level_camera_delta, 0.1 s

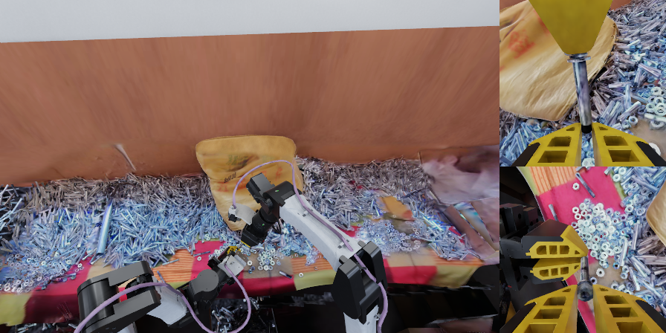R -4 710 359, -45 89 -9, 33 26 91, 12. L -40 771 346, 48 17 86, 75 44 -50, 7. Camera 1189, 1 73 69, 100 -1 0

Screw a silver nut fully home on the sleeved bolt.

R501500499498503499488 L500498500501500498493
